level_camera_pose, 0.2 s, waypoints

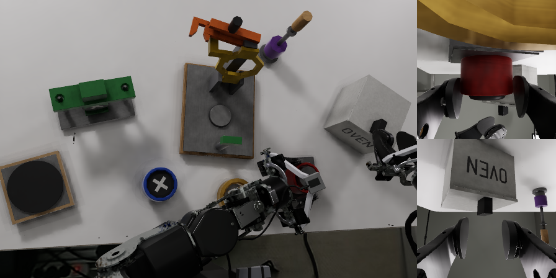R 494 569 128, 1 58 81, -100 1 0, 44. L 367 666 54, 82 45 35, -38 -1 92, 62. Camera 707, 24 95 18, 97 -25 0
R624642282501558581400501500044 L592666263582545535462499592062

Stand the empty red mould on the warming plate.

R624642282501559581400501500045 L592666263583545534462500592045
